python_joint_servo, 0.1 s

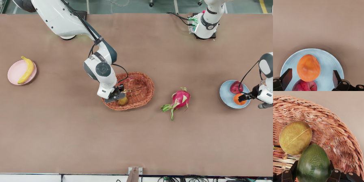R joints 23 37 14 -102 -13 139 24, 526 -133 48, 0 0 -100, 37 -93 0, 58. L joints 15 19 -3 -119 0 142 -1, 574 665 109, 2 0 -100, 26 -97 1, 79. Camera 868 28 1050, -34 -2 -94, -1 100 -2
right.servo_j([0.406, 0.639, 0.242, -1.788, -0.234, 2.420, 0.417])
right.gripper.move(0.058)
left.servo_j([0.269, 0.338, -0.054, -2.082, 0.008, 2.472, -0.009])
left.gripper.move(0.079)

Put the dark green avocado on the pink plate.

right.servo_j([0.396, 0.595, 0.253, -1.802, -0.221, 2.390, 0.408])
right.gripper.move(0.018)
left.servo_j([0.186, 0.185, -0.119, -2.192, -0.006, 2.435, -0.108])
